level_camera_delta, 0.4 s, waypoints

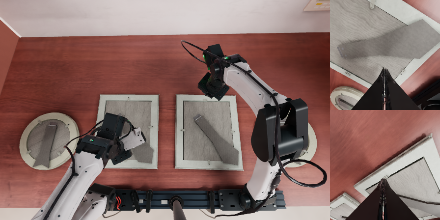R 169 733 339, -3 100 9, 77 8 -63, 0. L -169 730 122, 4 98 19, 45 15 -88, 0. Camera 795, -1 94 34, 100 2 0

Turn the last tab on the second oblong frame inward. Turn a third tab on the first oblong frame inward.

R499507495497500499500 L500503475501507500500
